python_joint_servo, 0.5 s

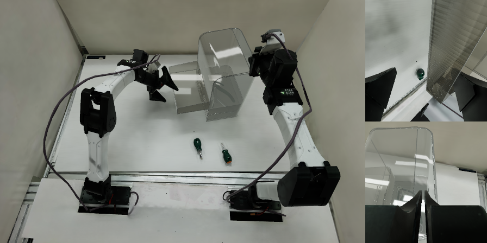R joints 3 79 73 -4 -9 -2, 449 -254 344, 96 20 -17, 21 -98 1, 4. L joints -14 131 110 -46 43 -36, 445 65 120, 13 -72 -68, 18 -65 73, 88. Camera -130 -24 913, 47 2 -88, 3 -100 -1
right.servo_j([0.045, 1.383, 1.282, -0.077, -0.155, -0.031])
right.gripper.move(0.004)
left.servo_j([-0.240, 2.282, 1.922, -0.810, 0.743, -0.634])
left.gripper.move(0.088)

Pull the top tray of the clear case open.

right.servo_j([0.045, 1.386, 1.277, -0.104, -0.155, -0.029])
left.servo_j([-0.369, 2.132, 2.115, -1.181, 0.329, -0.746])
